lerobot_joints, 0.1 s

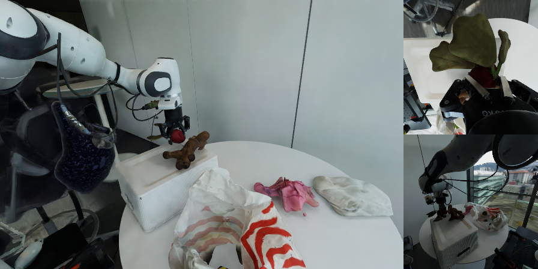R joints 55 45 -40 -87 32 120 102, 645 282 211, 0 1 -100, 99 -10 0, 66. Camera 194 -377 605, 61 67 -43, 71 -70 -8
{"j1.pos": 54.7, "j2.pos": 44.8, "j3.pos": -40.1, "j4.pos": -87.3, "j5.pos": 31.9, "j6.pos": 120.5, "j7.pos": 102.1, "grip.pos": 75}

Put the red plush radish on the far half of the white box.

{"j1.pos": 52.2, "j2.pos": 47.6, "j3.pos": -37.5, "j4.pos": -86.0, "j5.pos": 34.8, "j6.pos": 123.2, "j7.pos": 100.0, "grip.pos": 31}
